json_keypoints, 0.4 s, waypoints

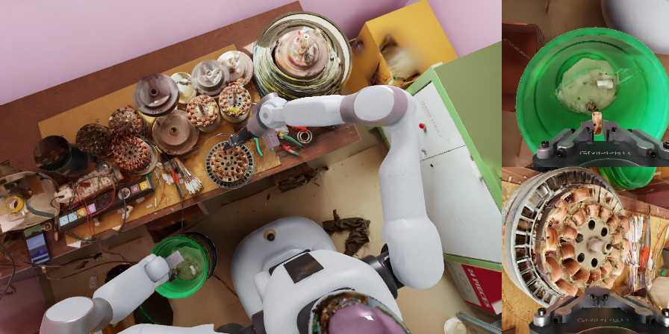R 513 29 497, 6 65 -76, -2 76 65, 0. L 206 414 347, -7 4 -100, -99 -15 7, 12. Camera 231 59 1735, 14 -7 -99, -44 -90 0
{"right": {"points": [506.0, -48.6, 587.9, 513.1, 21.5, 490.3, 512.8, 36.8, 503.2]}, "left": {"points": [215.0, 408.5, 466.8, 190.2, 411.3, 348.3, 222.2, 416.1, 346.2]}}

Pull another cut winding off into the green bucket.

{"right": {"points": [504.4, -50.7, 583.1, 511.3, 18.0, 484.5, 511.0, 33.4, 497.2]}, "left": {"points": [216.4, 409.4, 466.8, 186.0, 411.9, 348.6, 230.1, 418.3, 345.9]}}
